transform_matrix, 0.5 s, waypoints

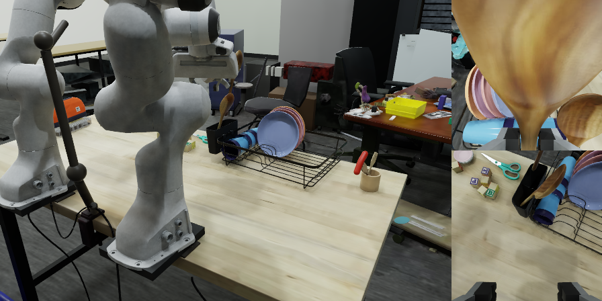R 335 -161 322, 16 6 -98, 37 -93 0, 49. L 562 -112 279, -5 -68 -73, -100 7 1, 14. Camera -598 -808 593, 78 48 -39, 52 -85 -1
right matrix: 0.914 0.372 0.162 0.335 0.367 -0.928 0.060 -0.161 0.173 0.005 -0.985 0.322; gripper: 0.049
left matrix: -0.044 -0.998 -0.050 0.562 -0.734 0.066 -0.676 -0.112 0.678 0.007 -0.735 0.279; gripper: 0.014

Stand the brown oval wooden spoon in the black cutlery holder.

right matrix: 0.914 0.372 0.162 0.336 0.367 -0.928 0.060 -0.162 0.173 0.005 -0.985 0.321
left matrix: -0.045 -0.998 -0.041 0.567 -0.739 0.061 -0.671 -0.113 0.672 0.001 -0.740 0.279; gripper: 0.000
